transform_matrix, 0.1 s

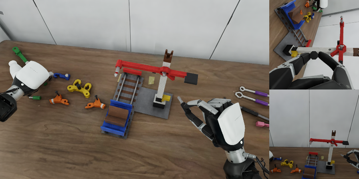R 410 -163 217, 51 76 -40, 35 24 91, 14, tips -7 139 176, -5 173 171, -12 129 110, -34 125 105, -51 127 109. L 549 379 13, 22 19 -96, 75 -66 5, 32, tips 53 131 170, 49 184 164, 41 132 105, 62 128 97, 78 128 96. Camera 170 -50 759, 46 6 -88, 12 -99 -1
right matrix: -0.786 0.347 0.512 0.410 0.602 0.242 0.761 -0.163 0.140 0.906 -0.399 0.217; gripper: 0.014; thumb: -0.007 0.139 0.176; index: -0.005 0.173 0.171; middle: -0.012 0.129 0.110; ring: -0.034 0.125 0.105; little: -0.051 0.127 0.109
left matrix: 0.624 0.749 0.224 0.549 0.727 -0.661 0.187 0.379 0.288 0.047 -0.957 0.013; gripper: 0.032; thumb: 0.053 0.131 0.170; index: 0.049 0.184 0.164; middle: 0.041 0.132 0.105; ring: 0.062 0.128 0.097; little: 0.078 0.128 0.096

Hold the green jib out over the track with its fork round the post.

right matrix: -0.781 0.351 0.517 0.411 0.609 0.242 0.756 -0.165 0.140 0.905 -0.403 0.217; gripper: 0.000; thumb: -0.007 0.138 0.176
left matrix: 0.613 0.754 0.236 0.550 0.736 -0.654 0.177 0.380 0.288 0.065 -0.955 0.008; gripper: 0.034; thumb: 0.053 0.132 0.170; index: 0.049 0.183 0.164
